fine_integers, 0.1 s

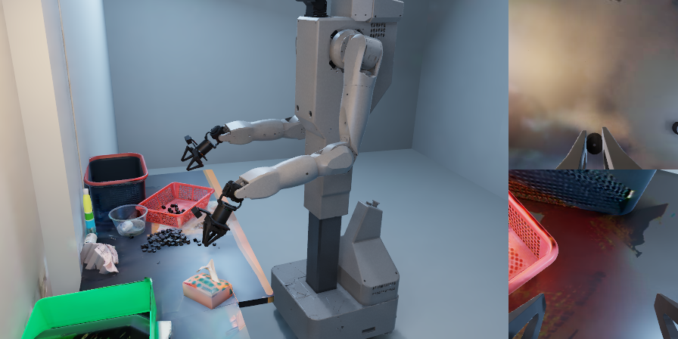R 598 -295 139, 77 -8 -63, 2 -99 15, 89. L 690 343 64, 53 1 -85, 0 -100 -1, 13. Base. Camera 1083 1792 884, -35 -87 -34, -93 37 0
59792,-29484,13882,27232,1220,12847,8924,68953,34278,6421,-30076,-21,-8655,1257,0,0,0

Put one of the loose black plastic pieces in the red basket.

59792,-29485,13880,27235,1219,12840,8914,68735,30414,6935,-30307,633,-8561,0,-8,2,-1
